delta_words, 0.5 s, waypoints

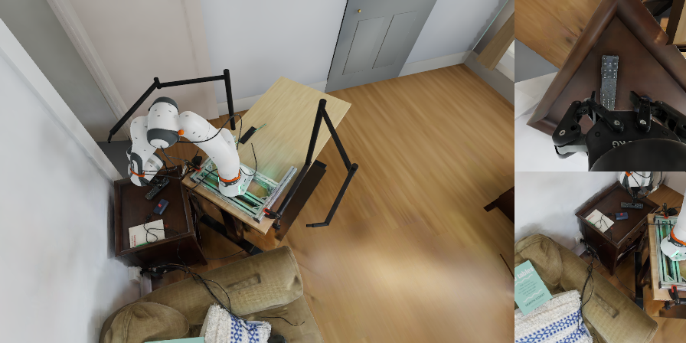R -623 1422 858, 1 100 0, 83 -1 -56, 76. Camera 1640, 0 83 56, 100 0 0

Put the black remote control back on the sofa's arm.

R left 5 down 35 away 2 tipaway 0 close 1
